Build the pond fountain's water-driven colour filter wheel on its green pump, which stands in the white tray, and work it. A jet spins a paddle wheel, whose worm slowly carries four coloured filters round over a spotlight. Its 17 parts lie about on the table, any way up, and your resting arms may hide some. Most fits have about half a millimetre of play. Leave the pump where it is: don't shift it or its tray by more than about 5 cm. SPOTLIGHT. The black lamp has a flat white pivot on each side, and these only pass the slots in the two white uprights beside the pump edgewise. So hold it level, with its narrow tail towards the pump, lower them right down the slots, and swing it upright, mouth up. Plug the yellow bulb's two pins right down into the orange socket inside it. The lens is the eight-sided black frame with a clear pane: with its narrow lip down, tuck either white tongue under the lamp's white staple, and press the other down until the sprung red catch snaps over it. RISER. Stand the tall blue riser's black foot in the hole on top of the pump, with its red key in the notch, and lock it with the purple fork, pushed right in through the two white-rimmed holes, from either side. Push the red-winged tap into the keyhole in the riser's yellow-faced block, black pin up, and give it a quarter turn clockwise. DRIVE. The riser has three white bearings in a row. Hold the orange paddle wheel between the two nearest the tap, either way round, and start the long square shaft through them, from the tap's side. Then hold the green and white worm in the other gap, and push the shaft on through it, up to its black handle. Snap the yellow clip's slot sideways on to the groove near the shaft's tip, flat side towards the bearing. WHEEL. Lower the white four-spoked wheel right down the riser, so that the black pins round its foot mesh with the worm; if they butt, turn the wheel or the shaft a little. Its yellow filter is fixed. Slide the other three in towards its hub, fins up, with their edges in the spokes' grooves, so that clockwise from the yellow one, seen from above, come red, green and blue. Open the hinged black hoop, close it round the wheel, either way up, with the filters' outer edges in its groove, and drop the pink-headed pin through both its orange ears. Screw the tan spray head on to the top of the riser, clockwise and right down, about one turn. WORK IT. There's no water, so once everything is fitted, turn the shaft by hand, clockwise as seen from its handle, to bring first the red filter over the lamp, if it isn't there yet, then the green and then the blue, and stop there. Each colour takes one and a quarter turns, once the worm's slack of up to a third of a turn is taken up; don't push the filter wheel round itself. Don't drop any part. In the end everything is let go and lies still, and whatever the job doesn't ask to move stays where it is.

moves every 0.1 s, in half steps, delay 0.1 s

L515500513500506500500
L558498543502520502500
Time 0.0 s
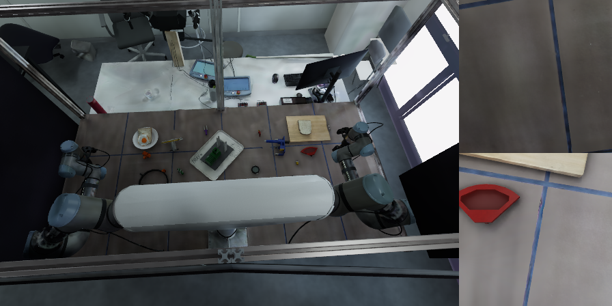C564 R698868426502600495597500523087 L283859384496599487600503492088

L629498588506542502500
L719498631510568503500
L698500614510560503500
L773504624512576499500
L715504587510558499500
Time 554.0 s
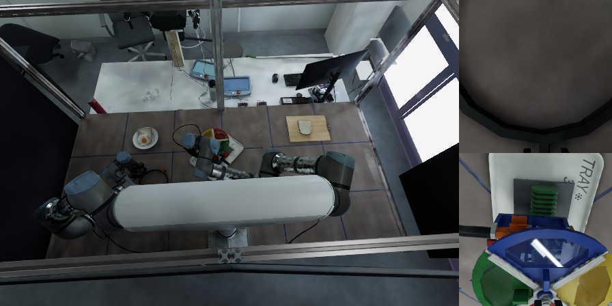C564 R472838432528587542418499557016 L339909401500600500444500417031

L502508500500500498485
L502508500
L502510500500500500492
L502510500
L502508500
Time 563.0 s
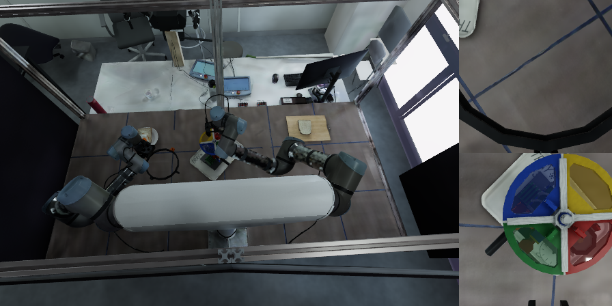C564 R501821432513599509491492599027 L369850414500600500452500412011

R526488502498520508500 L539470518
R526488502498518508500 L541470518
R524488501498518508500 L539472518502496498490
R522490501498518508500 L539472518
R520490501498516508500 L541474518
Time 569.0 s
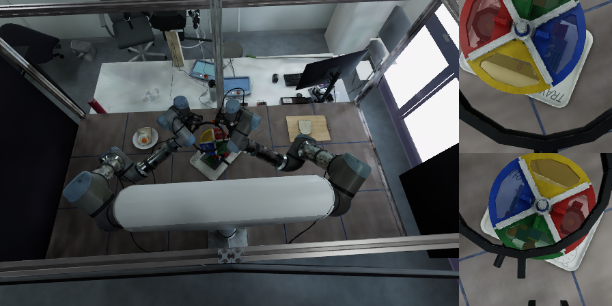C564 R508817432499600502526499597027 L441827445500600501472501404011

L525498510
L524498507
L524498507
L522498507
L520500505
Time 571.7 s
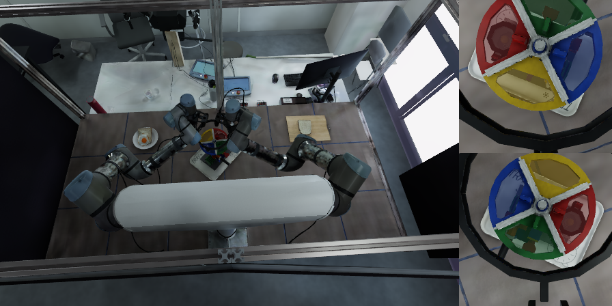C564 R508817432499600502526499597027 L449826448500600502473501404011

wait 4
R500508498
R500514498
R500522498500502502500
R500526498
R500522498
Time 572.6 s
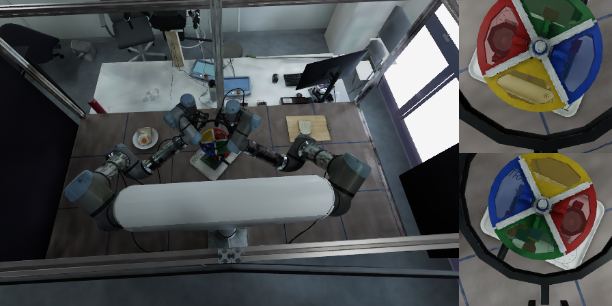C564 R508819432499600502526499597027 L449826448500600502473502404011

R498522498
R498522498500500504500
R498520498
R498520500
R498520498
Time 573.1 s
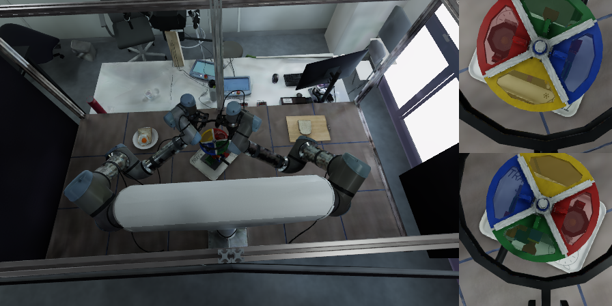C564 R508822432498600502526499596027 L449826448500600502473502404011

R498518498
R500518498
R500516500
R500516500
R500514500
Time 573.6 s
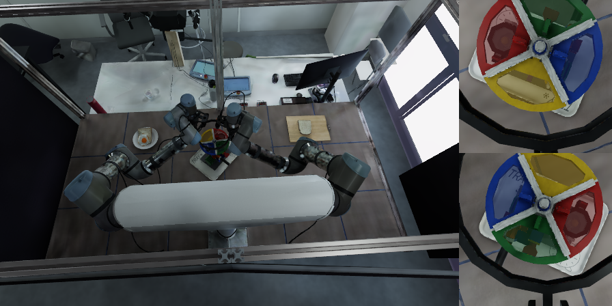C564 R508824432497600502526499597027 L449826448500600502473502404011

R500514500
R500512500
R500512500
R500512500
R500512502
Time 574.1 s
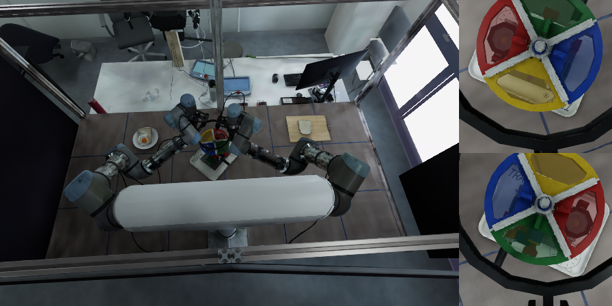C564 R508825432497600502526499597027 L449826448500600502473501404011

R500510502
R500510502
R500510500
R498510500
R498510500
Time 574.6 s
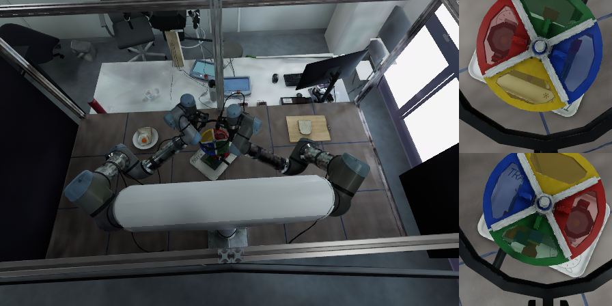C564 R508827432497600502526499597027 L449826448500600502473501404011

R500510500
R500510500
R500508500
R500508500
R500506500
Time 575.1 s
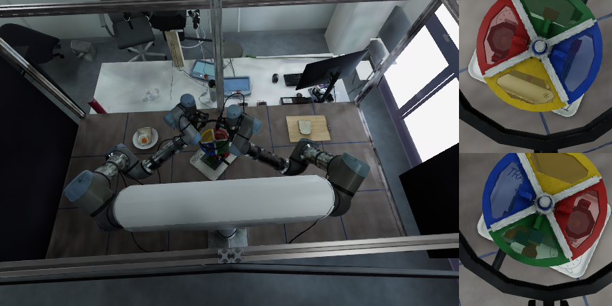C564 R508828432497600502526499597027 L449826448500600502473501404011

R500504500
hold
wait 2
R500502502500502500472
R500502500500502500472
R500500500500500500472
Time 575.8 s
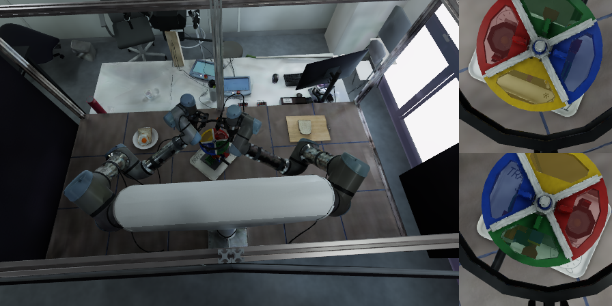C564 R508828432497600501527499596027 L449826448500600502473502404011

hold
R500500500500500500482
R500500500500500500489
R500500500500500500490
R500500500500500500490
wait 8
R502504494500504500490 L496504498500496500490
R505510488500508500490 L490508493500492500490
R505510488500508500490 L490508493500492500490
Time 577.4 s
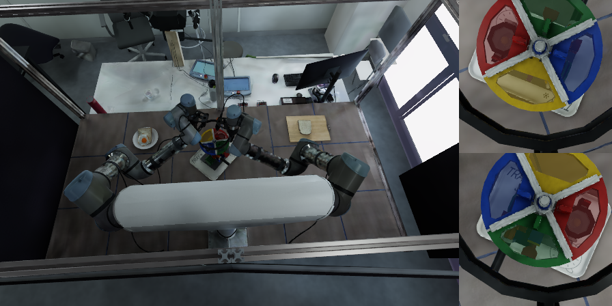C564 R508829432497600501527499596010 L449827448500600502474501403011

R505512484500510500490 L488512491500490500490
R505514482500510500490 L487516489500490500490
R507516480500512500490 L485518487500488500490
R507516478500514500490 L483522485500488500490
R507516476498514500490 L483522483500486500490
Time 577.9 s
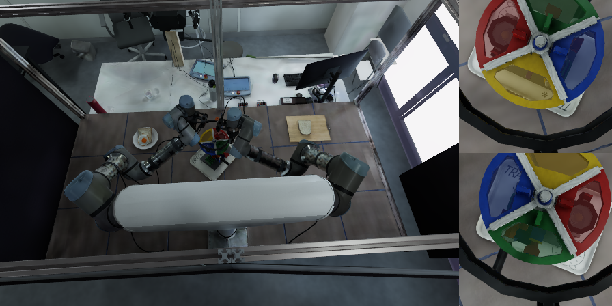C564 R509831429497600502533499594010 L447828447500600502480502402010

R507518476498514500490 L481524483500486500490
R507518476498514500490 L481524481500486500490
R507518476500514500490 L481524481500484500490
R506518474500516500490 L481524481500484500490
R506518474500516498490 L483524481500484500490
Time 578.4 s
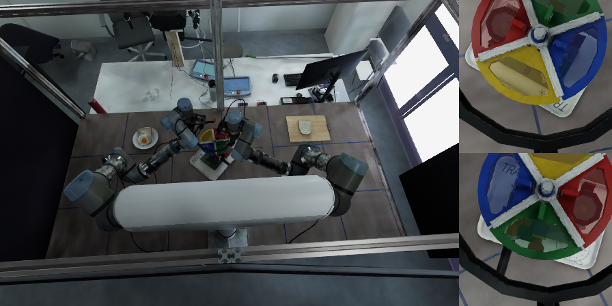C564 R510834425498600501540500591010 L444831444500600502488502401010

R506518474500516498490 L483524481500484500490
R506518474500516498490 L483524481500486500490
R506518474500516500490 L485524479500486500490
R506518474500514500490 L485524479500486500490
R505516476500514500490 L485524479500486500490
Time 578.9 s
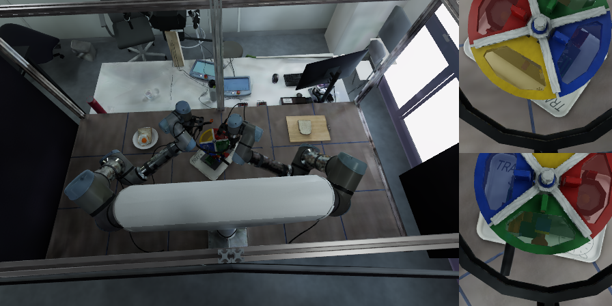C564 R511836422499600501547500588010 L442834442500600502495502400010

R505516476500514500490 L483524479500486500490
R503516476500514500490 L483524479498484500490
R504516474500516500490 L483524479498484500490
R504518474500516500490 L483524479498484500490
R504518474500516500490 L485524477500484500490
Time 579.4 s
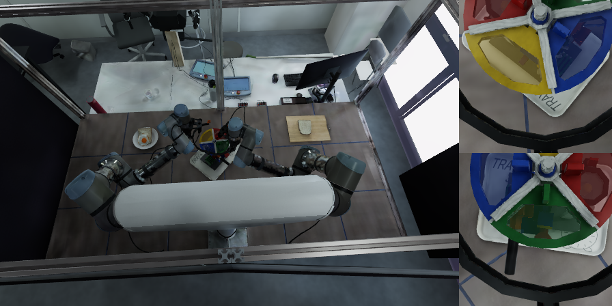C564 R512839418499600501554500584010 L439837439500600502503502400010

R502518474500516500490 L485524477500486500490
R502516474500516500490 L485524477500486500490
R502516474500516500490 L485524477500486500490
R501516476500514500490 L485524477500486500490
R501520482500510500490 L489526481500488500490
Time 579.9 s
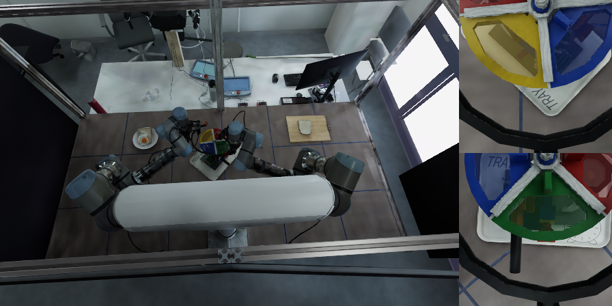C564 R512842415499600501560500580010 L437841436500600502510502401010

R501522488500508500490 L493530488500492500490
R500524494 L496530492
R500526496 L498532496
R500522498 L498526496
R500520500 L500526498
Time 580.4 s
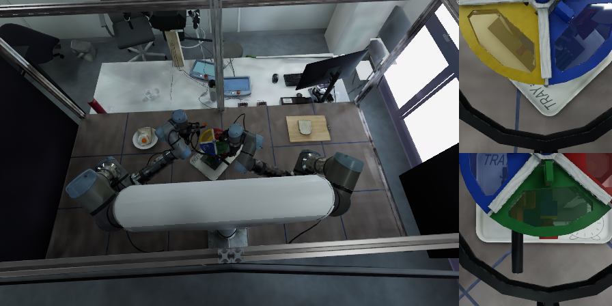C564 R512846413499600501563500578010 L436845435500600502514502401011

R500520500 L500524498
R500518500 L500524498
R500518500 L500522498
R498518500 L500522498
R498516500 L500520498
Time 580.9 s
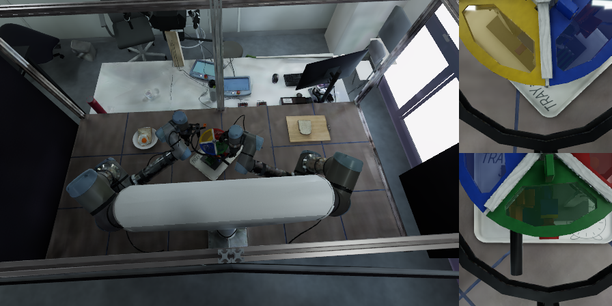C564 R512848413499600501563500578010 L436847435500600502514502401011

R498514500 L500520498
R500512500 L500516498
R500510500 L500514498
R500510500 L500514498
R500510500 L500514498
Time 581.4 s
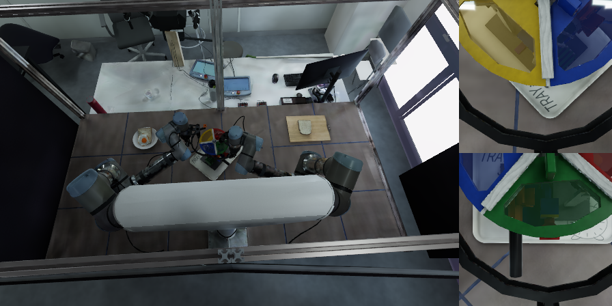C564 R512850413499600501563500578010 L436849435500600502514502401010

R500508500 L500514498
R500508500 L500512498
R500508500 L500512498
R500508502 L500512498
R500508502 L500512498
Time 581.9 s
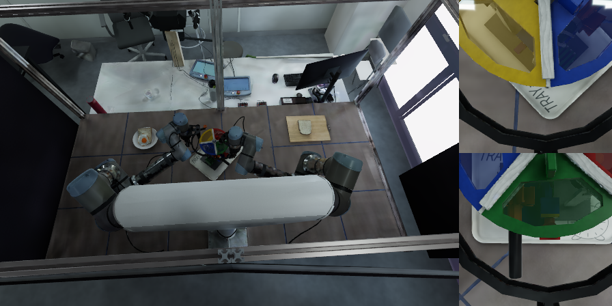C564 R512852413499600501563500578010 L436850435500600502514502401010

R498508502 L500512498
R498508500 L500512498
R500506500 L500510498
R500506500 L500510498
R500506500 L500510498
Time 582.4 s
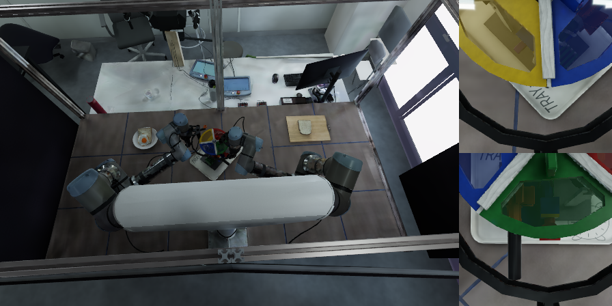C564 R512853413499600501563500578010 L436851435500600502514502401010

R500508500 L500512498
R500506500 L500510498
R500504500 L500508498
L500506498
L500506498
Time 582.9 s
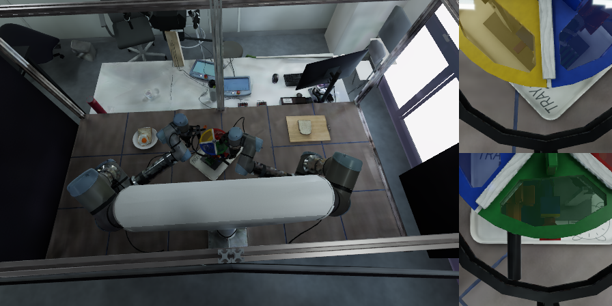C564 R512853413499600501563500578010 L436852435500600502514502401010

L500504498
L500504498
hold
hold
hold
hold
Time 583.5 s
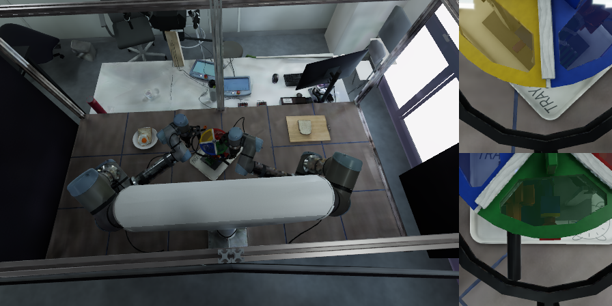C564 R512854413499600501563500577010 L436853435500600502514502401011

hold
R500500502 L502498502
R500500506500498500490 L502498506500502500490
R500500508500496500490 L504498508500504500490
R499502510500494500490 L505498510500506500490
R501500512500494500490 L507498510502506500490
R501500512502494500490 L507496512502506500490
R501500516502492500490 L507496514502508500490
R501500518500492500490 L509496517502508500490
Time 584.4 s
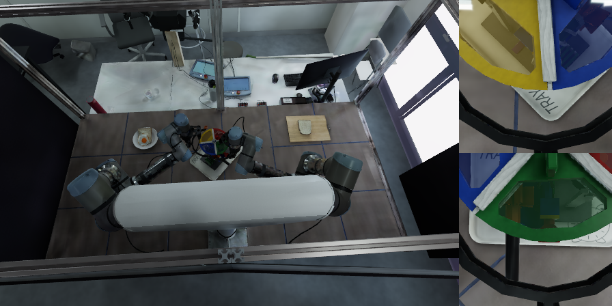C564 R512854415499600501561499580010 L437853436500600502511502401010

R501498520500490500490 L509496519500510500490
R501498522500490500490 L511496521500510500490
R499498522500490500490 L511496521500510500490
R499498522500490500490 L511496521500510500490
R499498522500492500490 L511496521502510500490
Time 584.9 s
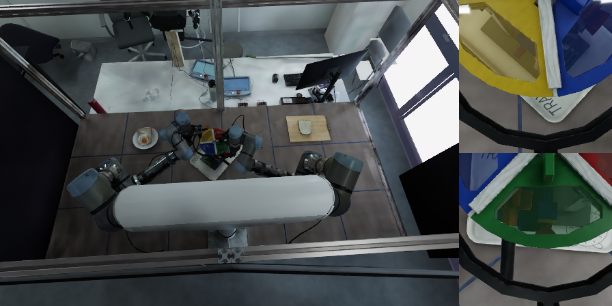C564 R512854418499600501556499583010 L438853438500600501506501400010

R499498522500492500490 L511494521502510500490
R499498524500490500490 L513494523502510500490
R499498524500488500490 L515494523502512500490
R496496526500486500490 L517494523500514500490
R494496526500484500490 L519494523500516500490
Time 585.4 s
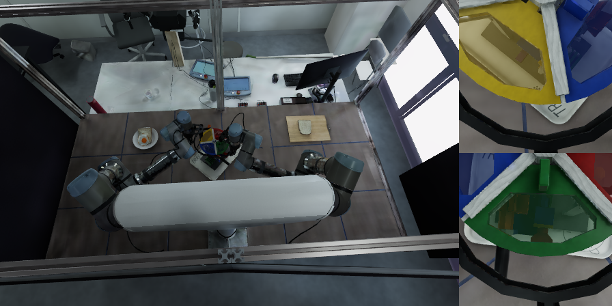C564 R512854421499600501552499586010 L440853441499600502500502400010

R494496526500484500490 L519494521500516500490
R492498526500482500490 L519496521500516500490
R492498526500482500490 L519496521500518500490
R492498526500482500490 L519496521500518500490
R493498524500484500490 L519494519502516500490
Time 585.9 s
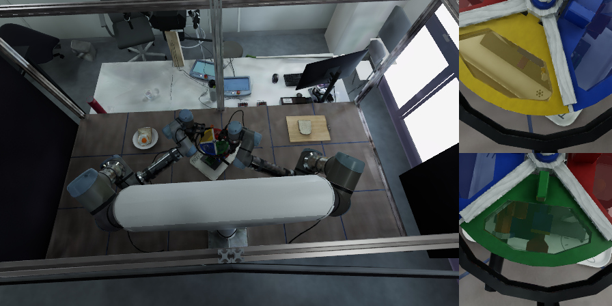C564 R511854424499600501545499589010 L443853443499600501492501400010

R495498522500486500490 L517494517502514500490
R495496520500488500490 L515494515502512500490
R495496518500490500490 L513494515502512500490
R495498516500490500490 L513496513500512500490
R495498516500490500490 L513496513500512500490
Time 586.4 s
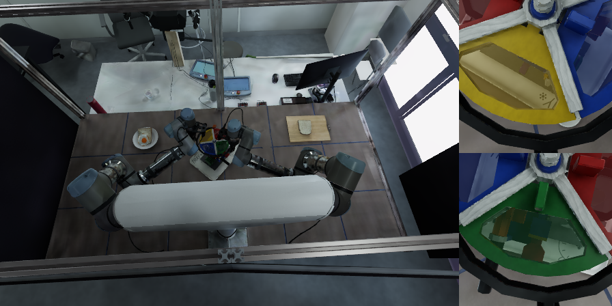C564 R510854427499600501538499592010 L445853446499600502485502401010

R495498516500490500490 L513496513500510500490
R495498516500490500490 L513496513500510500490
R495498514500492500490 L511496511500508500490
R495498512500492500490 L512496509500508498490
R495498512500492500490 L512496509500508498490
